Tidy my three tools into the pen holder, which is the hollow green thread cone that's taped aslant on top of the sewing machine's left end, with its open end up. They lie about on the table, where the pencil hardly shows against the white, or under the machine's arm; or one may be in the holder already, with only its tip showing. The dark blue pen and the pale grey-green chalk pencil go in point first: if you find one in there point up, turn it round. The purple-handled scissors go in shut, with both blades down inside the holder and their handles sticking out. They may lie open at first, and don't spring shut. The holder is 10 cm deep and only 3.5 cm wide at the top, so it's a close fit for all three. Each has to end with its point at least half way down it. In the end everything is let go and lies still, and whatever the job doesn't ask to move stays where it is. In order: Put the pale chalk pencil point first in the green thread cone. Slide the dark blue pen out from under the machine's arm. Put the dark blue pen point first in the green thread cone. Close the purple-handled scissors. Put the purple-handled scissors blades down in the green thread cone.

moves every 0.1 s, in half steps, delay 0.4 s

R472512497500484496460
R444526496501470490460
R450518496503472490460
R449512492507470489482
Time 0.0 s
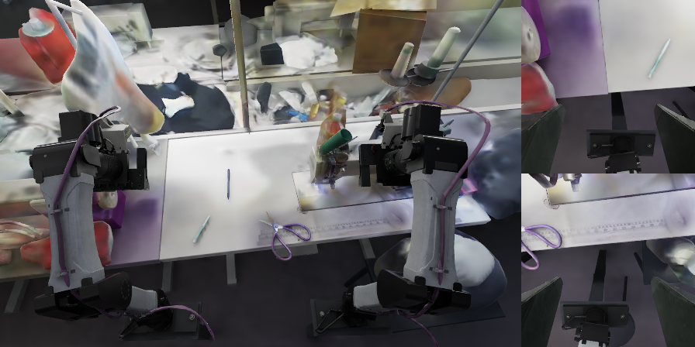C556 R577647346499586550600500501087 L415650345500588548600498504087

R444514494510466487490
R453510493507472489500
R451514492507470489500
R444518496508466487500
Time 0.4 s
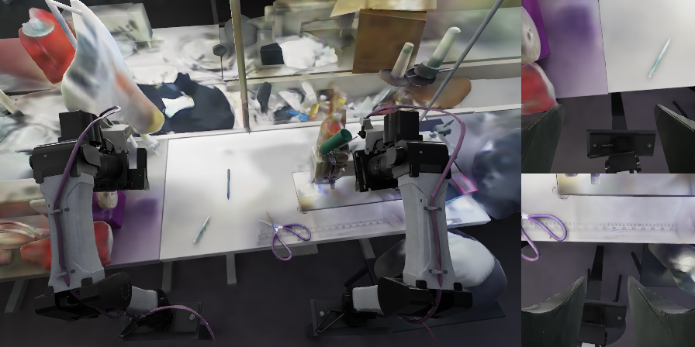C556 R568652345494587548599498516031 L415650345500588548600498504087

R455514493505472491500
R452514494507470489500
R444518496510466487500
R452512494507470491500
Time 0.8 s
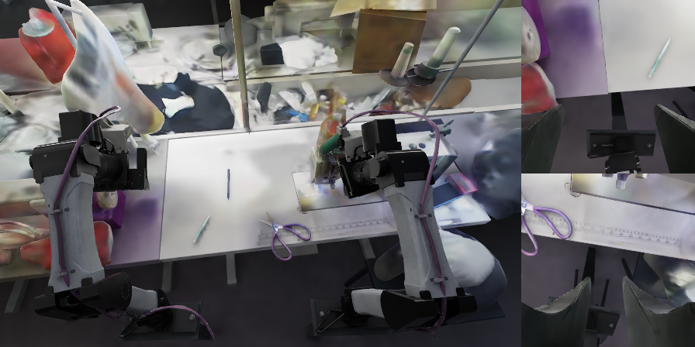C556 R558656344489587548593492535031 L415650345500588548600498504087

R452514494507470489500
R444518498509466489500
R454514495507472491500
R452516494505470489500
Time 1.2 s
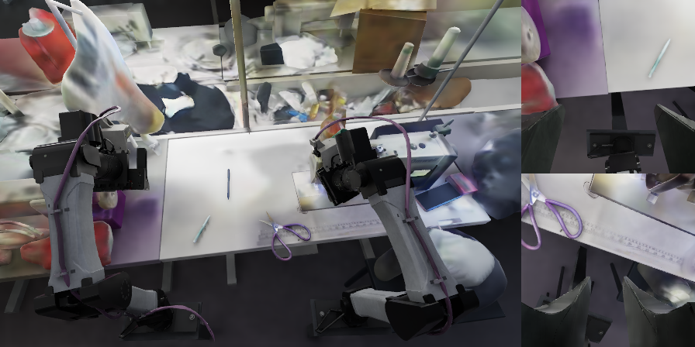C556 R548661343485587546585488552031 L415650345500588548600498504087

R442518497507464489500
R452516498507470491500
R450522498505468489500
R440528499506464487500
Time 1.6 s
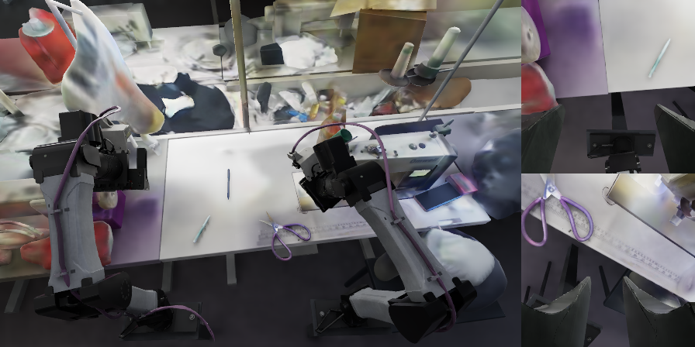C556 R540664342482587545575483564031 L415650345500588548600498504087

R450524500503472488500
R448528500501470488500
R439528501506466487500
R448522500505470491500
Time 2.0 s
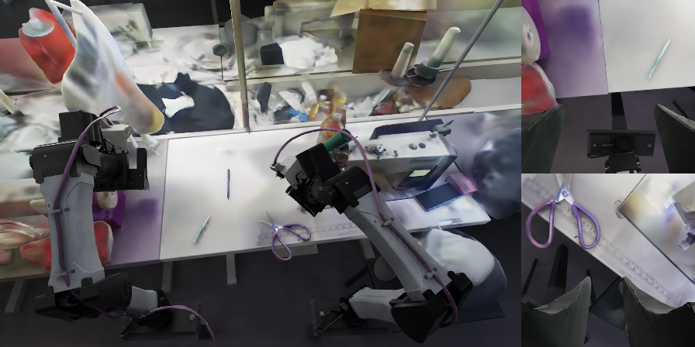C556 R530668340477587543560477577031 L415650345500588548600498504087

R448528496503468488500
R440528499505464489500
R448522498503470490500
R444528496503466488500
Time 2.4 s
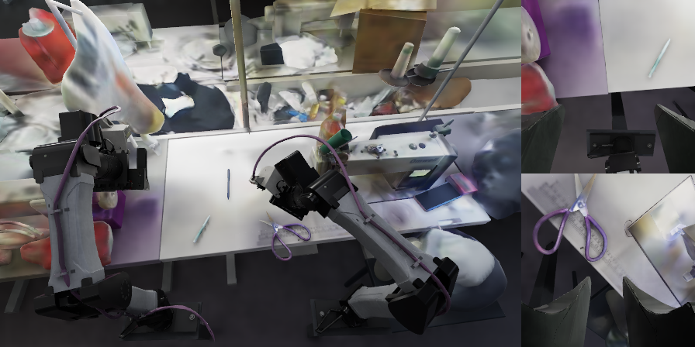C556 R520673339475588539543474586031 L415650345500588548600498504087

R436528497503462488500
R446522498505468491500
R442524499503466490500
R430518500507462491500
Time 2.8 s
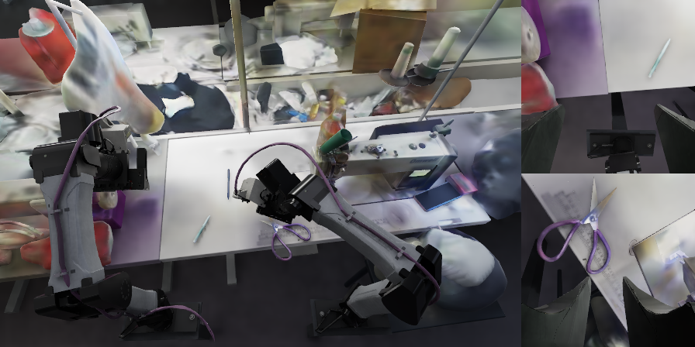C556 R513677339473589536528472592031 L415650345500588548600498504087

R437514501505468493500
R429510504507464495500
R421502507508460497500
R429496506508466501500
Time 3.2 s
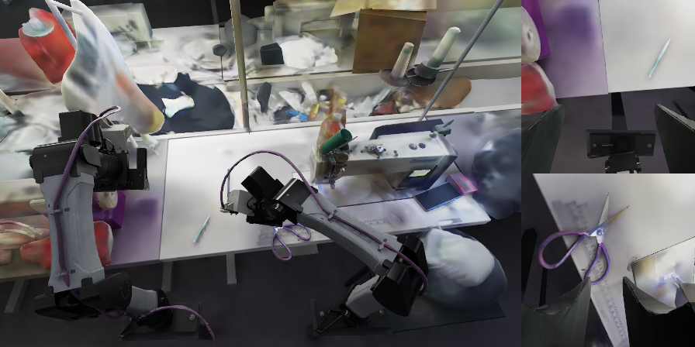C556 R504683337474592530508471595031 L415650345500588548600498504087

R425504501508464499500
R417508503506460497500
R425502503506466501500
R424508499504464498500
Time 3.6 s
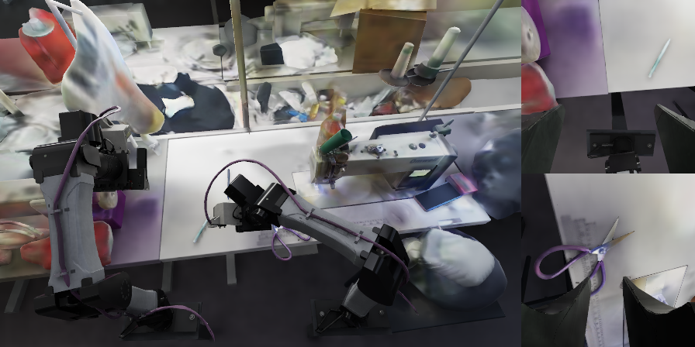C556 R495688336475593526488471595031 L415650345500588548600498504087

R418508499504458498500
R424504497504466500500
R422512493502462498500
R414512494502458496500
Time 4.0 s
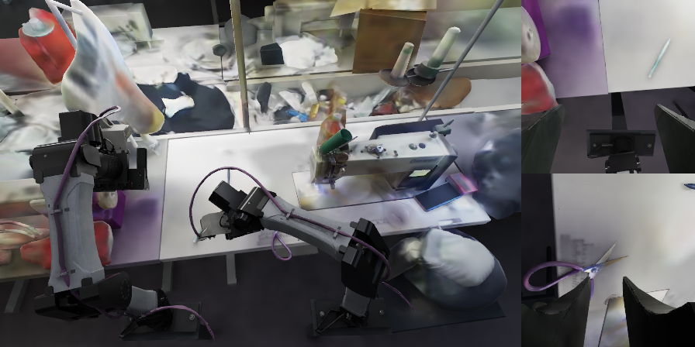C556 R487692336476594523471471591031 L415650345500588548600498504087

R426506495502464500500
R427514490500460496500
R419516491500456496500
R426510492500464498500
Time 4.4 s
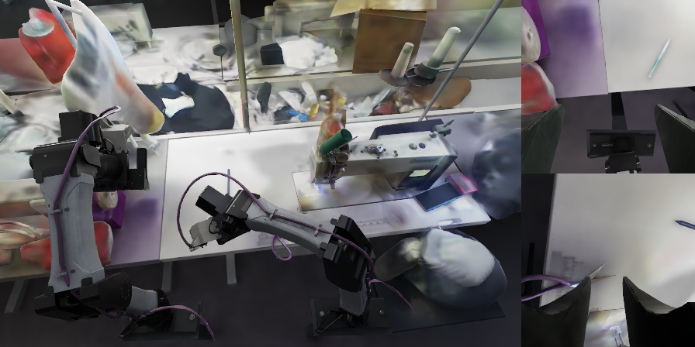C556 R476696336476595520454471584031 L415650345500588548600498504087

R425518485500462496500
R421518487501458494500
R429512490500466498500
R433516488498464498500
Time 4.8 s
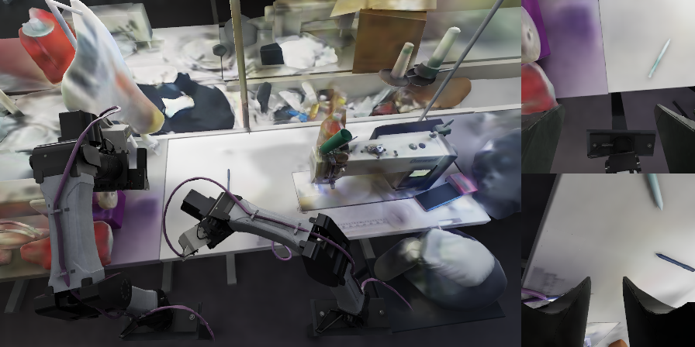C556 R467700335478596516437473573031 L415650345500588548600498504087

R435512488498466498500
R431512490500466500500
R445512486500472500500
R453510487498476500500
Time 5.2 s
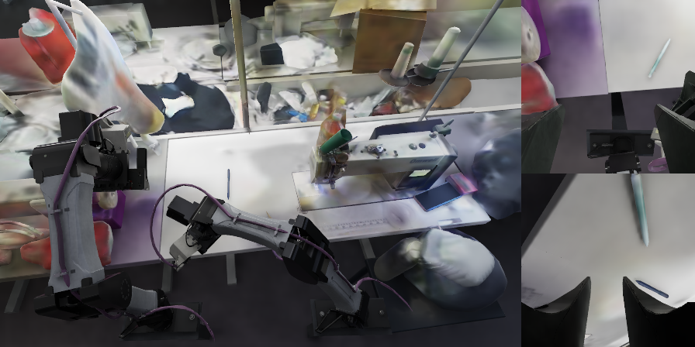C556 R459704333481597512424478562031 L415650345500588548600498504087

R457504489498480500500
R457504491498482502500
R461506487498482502500
R463506486498484502500
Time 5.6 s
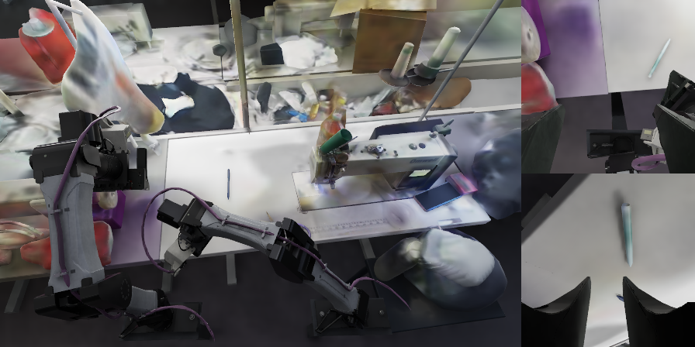C556 R452707333483598510416480551031 L415650345500588548600498504087

R465506486498484502500
R465506488498486502500
R467506488498486502500
R473504489498490504500
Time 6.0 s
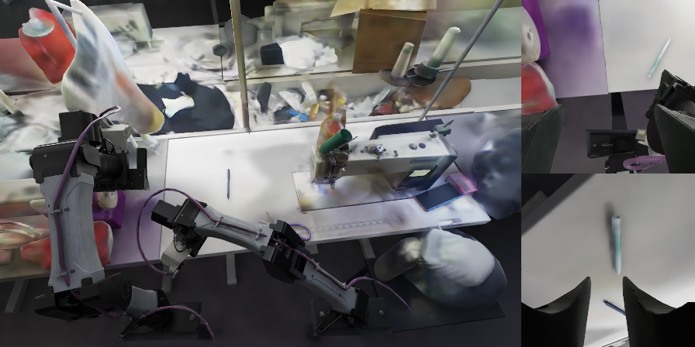C556 R448708333484598509412481544031 L415650345500588548600498504087

R479502488498492504500
R483500488496496504500
R485500486496496504500
R483500488495496506500
